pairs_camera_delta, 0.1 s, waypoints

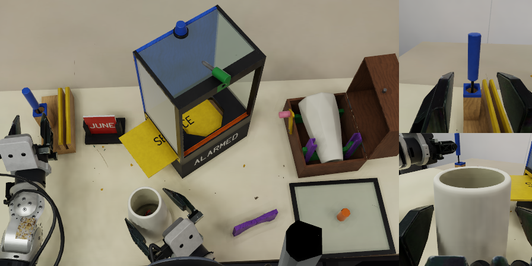R -87 129 807, -67 -65 35, 74 -59 32, 79. L -302 -24 836, -15 -89 42, 99 -13 8, 39. Camera 875, 1 -44 -90

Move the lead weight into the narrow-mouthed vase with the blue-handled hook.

R: position x=+1 y=+0 z=+2 rotation rx=-0.3 ry=+0.6 rz=+0.4 grip=+1 | L: position x=-1 y=+0 z=-1 rotation rx=+0.3 ry=+0.1 rz=+0.0 grip=+1
